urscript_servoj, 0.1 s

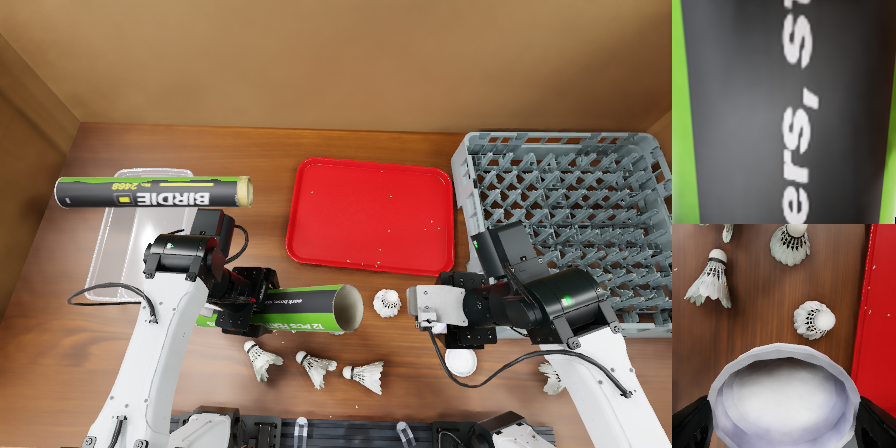R joints 19 74 80 -83 -17 -72, 205 -121 253, 9 36 -93, 99 4 11, 67. L joints 0 81 72 -86 27 -81, 210 166 201, -9 -46 -88, 99 -16 -2, 67. Camera 75 54 891, 41 0 -91, 3 -100 1
servoj([0.3367, 1.2925, 1.4048, -1.4554, -0.3040, -1.2586]) # right
rq_move(72) # right
servoj([-0.0064, 1.4124, 1.2512, -1.4949, 0.4797, -1.4129]) # left
rq_move(71) # left

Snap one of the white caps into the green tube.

servoj([0.3435, 1.3127, 1.5982, -1.5007, -0.4744, -1.1694]) # right
rq_move(102) # right
rq_move(184) # left
